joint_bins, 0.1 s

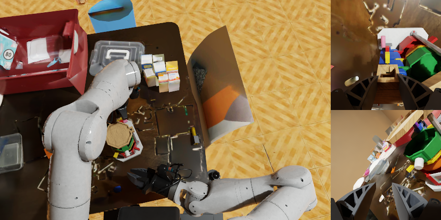R joints -34 -38 -29 -130 88 -30 -7, 220 98 188, 36 92 -15, 57 -35 -74, 27. L joints -38 -98 82 -75 -100 39 -51, 461 175 207, -11 24 -96, -90 -43 -1, 34. Camera 69 -40 1194, 38 2 -92, 1 -100 -1

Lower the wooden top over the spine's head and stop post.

128 128 128 128 128 128 128 76 129 128 128 128 128 128 128 0
